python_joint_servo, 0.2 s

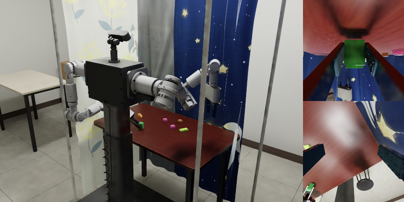R joints -36 107 129 -106 -61 131 -23, 419 -425 238, -4 -2 -100, -64 -77 5, 94. L joints 92 95 80 96 -50 -81 81, 307 95 30, 32 -76 -56, 92 39 1, 31. Camera -1032 -1150 895, 72 61 -34, 64 -76 0
right.servo_j([-0.629, 1.860, 2.254, -1.843, -1.073, 2.280, -0.406])
right.gripper.move(0.094)
left.servo_j([1.608, 1.663, 1.392, 1.672, -0.878, -1.418, 1.418])
left.gripper.move(0.031)

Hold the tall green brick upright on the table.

right.servo_j([-0.629, 1.855, 2.258, -1.837, -1.068, 2.277, -0.405])
left.gripper.move(0.000)
